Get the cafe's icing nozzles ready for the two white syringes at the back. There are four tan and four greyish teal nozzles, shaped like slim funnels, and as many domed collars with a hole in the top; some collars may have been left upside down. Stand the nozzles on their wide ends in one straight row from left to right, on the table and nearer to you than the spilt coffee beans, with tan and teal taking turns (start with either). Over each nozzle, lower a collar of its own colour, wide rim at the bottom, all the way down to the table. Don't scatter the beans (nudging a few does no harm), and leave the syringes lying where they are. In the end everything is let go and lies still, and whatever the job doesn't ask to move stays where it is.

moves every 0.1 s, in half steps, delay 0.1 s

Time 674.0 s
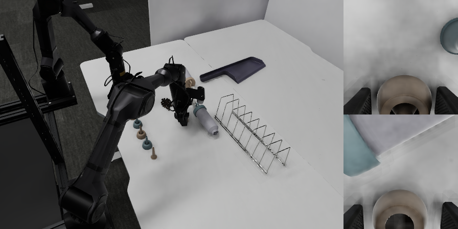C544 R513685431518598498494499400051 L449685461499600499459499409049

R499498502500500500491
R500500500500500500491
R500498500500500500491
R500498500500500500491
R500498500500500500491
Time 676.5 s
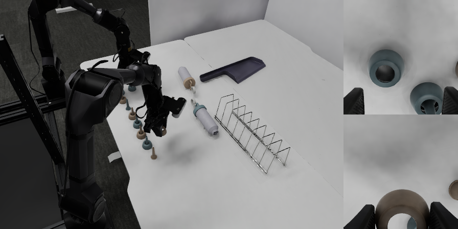C544 R491668400514599491462497408037 L455669479501600498467498405054

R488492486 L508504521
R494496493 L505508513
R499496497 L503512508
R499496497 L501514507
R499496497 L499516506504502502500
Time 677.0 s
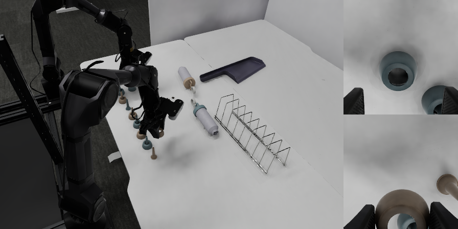C544 R489667398515599492459498409037 L456671481500600498468498405054

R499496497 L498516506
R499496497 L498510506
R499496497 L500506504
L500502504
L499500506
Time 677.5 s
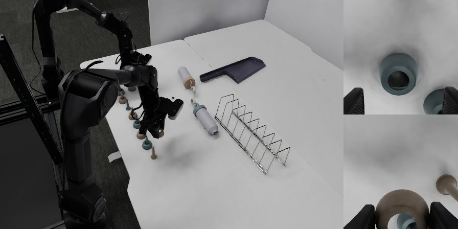C544 R489667398515598492459499409037 L456674481499600498468498405054

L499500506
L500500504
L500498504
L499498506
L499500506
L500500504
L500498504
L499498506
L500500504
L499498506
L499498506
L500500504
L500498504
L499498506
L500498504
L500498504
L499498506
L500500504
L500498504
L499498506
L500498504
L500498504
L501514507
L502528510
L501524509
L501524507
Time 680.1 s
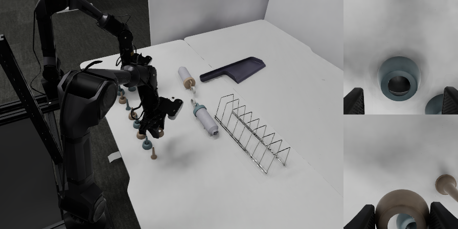C544 R489667398516598492459499409037 L456676481499600498468498405054

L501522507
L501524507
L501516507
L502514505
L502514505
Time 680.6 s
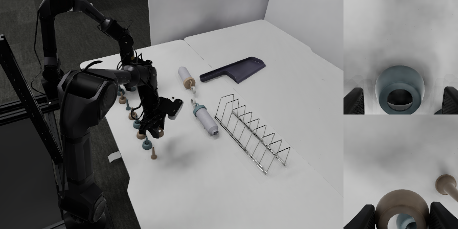C544 R489667398516598492459499409037 L456681481499600499468498405054

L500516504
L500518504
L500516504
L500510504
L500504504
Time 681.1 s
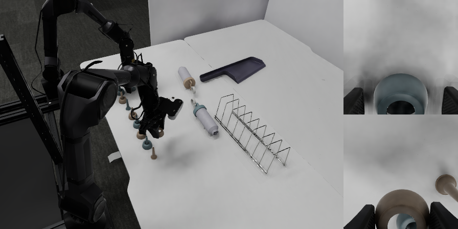C544 R489667398516598492459499409037 L456684481499600499468499405054

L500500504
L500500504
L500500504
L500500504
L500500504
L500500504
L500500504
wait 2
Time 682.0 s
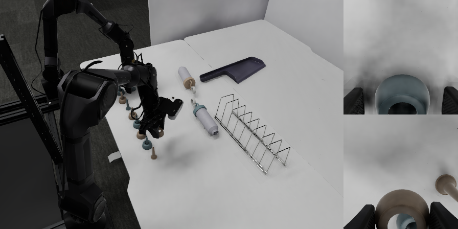C544 R489667398516598492459499409037 L456684482499600499467499405054

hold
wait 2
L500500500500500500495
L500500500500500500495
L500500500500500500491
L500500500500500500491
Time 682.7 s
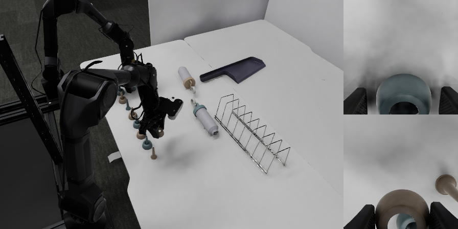C544 R489667398516598492459499409037 L456684482499600500467499406048

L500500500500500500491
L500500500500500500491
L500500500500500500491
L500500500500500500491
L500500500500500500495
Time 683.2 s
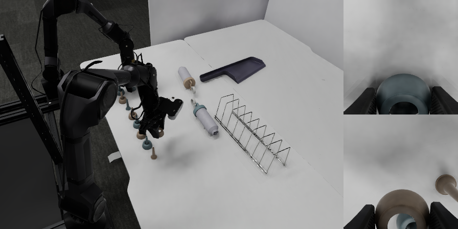C544 R489667398516598492459499409037 L456684482499600500467499406037

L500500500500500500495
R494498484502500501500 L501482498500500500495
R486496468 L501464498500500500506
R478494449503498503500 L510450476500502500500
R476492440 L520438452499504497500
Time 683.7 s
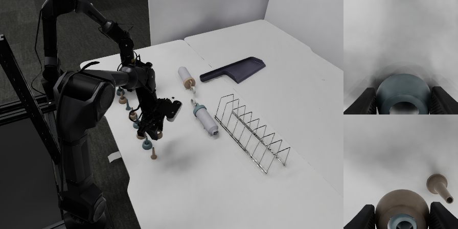C544 R488666394516598492460499408037 L456683482499600500467499406037

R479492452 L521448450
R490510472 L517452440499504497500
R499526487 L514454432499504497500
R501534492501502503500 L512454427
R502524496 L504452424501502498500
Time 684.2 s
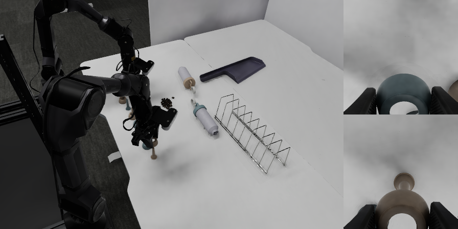C544 R485666387515599494461500408037 L458675473500600500463500407037

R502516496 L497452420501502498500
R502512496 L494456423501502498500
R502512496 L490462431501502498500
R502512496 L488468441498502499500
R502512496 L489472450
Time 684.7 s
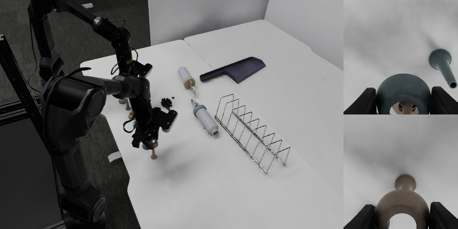C544 R485668387515599495461502408037 L458668457500600501459500409037

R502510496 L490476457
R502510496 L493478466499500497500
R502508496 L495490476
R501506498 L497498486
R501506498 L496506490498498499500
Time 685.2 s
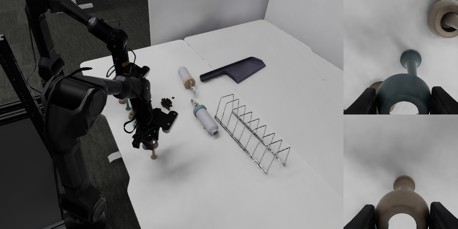C544 R485669387515599495460501408037 L456666450500600501458500409037

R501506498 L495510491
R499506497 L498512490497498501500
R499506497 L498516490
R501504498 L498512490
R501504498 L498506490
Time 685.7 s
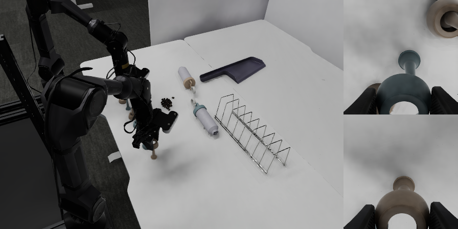C544 R485669387515599494460501408037 L456668450500600501458500409037

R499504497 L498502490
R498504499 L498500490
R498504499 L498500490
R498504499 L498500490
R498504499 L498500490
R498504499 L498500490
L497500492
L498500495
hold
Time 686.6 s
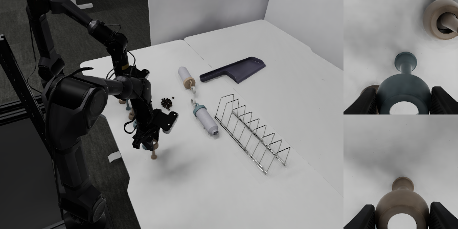C544 R485669387514599494460500408037 L455669450499600500458500409037

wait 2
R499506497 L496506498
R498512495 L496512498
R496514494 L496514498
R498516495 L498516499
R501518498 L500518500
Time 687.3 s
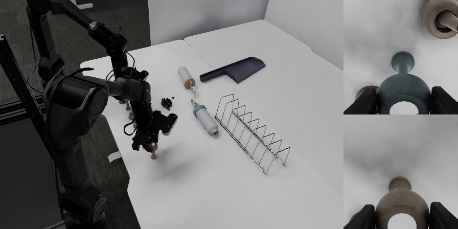C544 R484671386514599494460500408037 L455670449499600500458499409037

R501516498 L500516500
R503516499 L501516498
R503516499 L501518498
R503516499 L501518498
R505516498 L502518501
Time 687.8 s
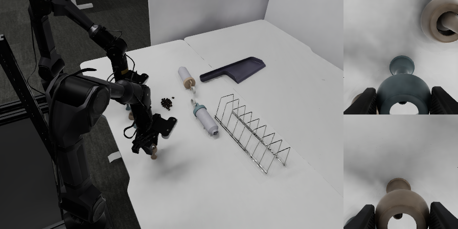C544 R484674386513599494460500408037 L454673449499600500458499409037

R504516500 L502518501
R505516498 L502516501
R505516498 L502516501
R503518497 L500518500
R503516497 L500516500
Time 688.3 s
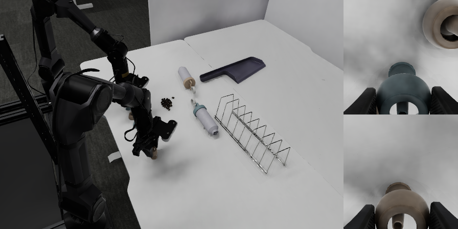C544 R484678386513599494460500408037 L454677449499600500459499409037

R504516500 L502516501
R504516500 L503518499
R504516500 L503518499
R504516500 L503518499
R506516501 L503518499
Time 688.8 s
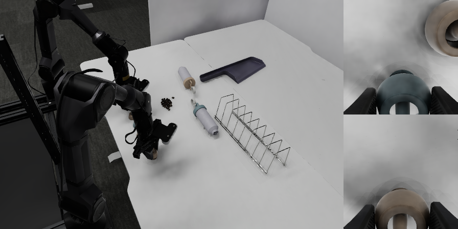C544 R484681386513599494460500408037 L455681449499600500459499409037

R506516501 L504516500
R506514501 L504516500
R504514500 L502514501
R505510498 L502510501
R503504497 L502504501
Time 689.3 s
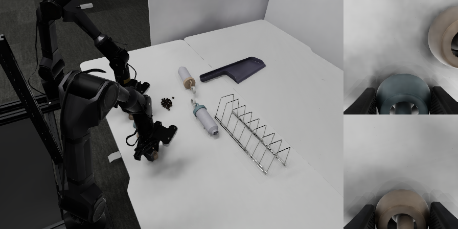C544 R484684387513599494460500408037 L455684449499600500459499409037

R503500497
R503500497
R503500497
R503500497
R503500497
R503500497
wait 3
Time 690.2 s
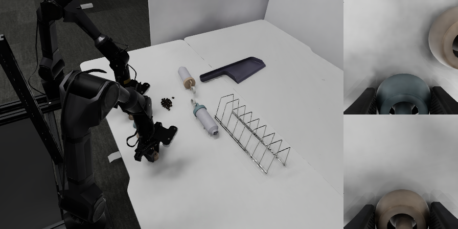C544 R485685386514599494460500408037 L455684449499600500459499409037

hold
hold
R500500500500500500519 L500500500500500500518
R500500500500500500519 L500500500500500500518
R500500500500500500510 L500500500500500500510
hold
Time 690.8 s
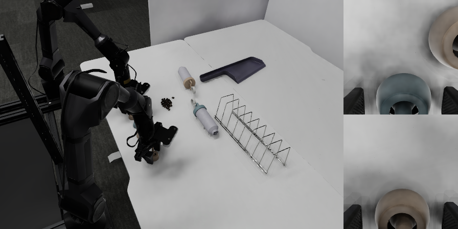C544 R485685386514599494460500408054 L455684449499600500459499409054

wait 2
R499484502 L500480500
R499468502 L500460500
R510448498 L510426502498498499500
R518430493498500499500 L521400502496496498500
R535432484 L539412516
R539442480 L547436529
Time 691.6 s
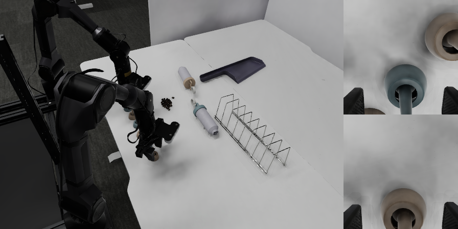C544 R487678386515599493460500408055 L458674449500600499460499408054

R539454480 L544458534
R531462483 L537472531498500504500
R524468489 L528484527
R518470493 L520490524500502504500
R513474495 L516492520
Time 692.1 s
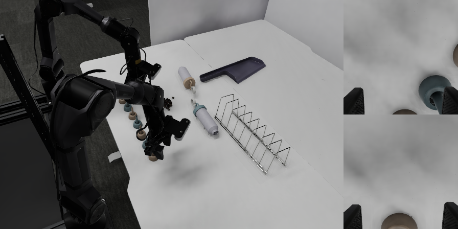C544 R494672382515599492460499409055 L467667454501600497461498408054

R510476498 L513494516504502502500
R509478499 L511494515
R509478499 L510494517
R509478499 L512494518
R507478499 L511492520504504502500
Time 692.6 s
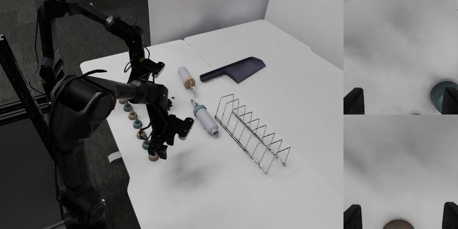C544 R497670380515599492460499408055 L470667457500600497461498408054

R504480500 L506494516504504502500
R502484501 L502494512
R501486503 L501496509
R498486504 L499496508
R498486504 L499496508
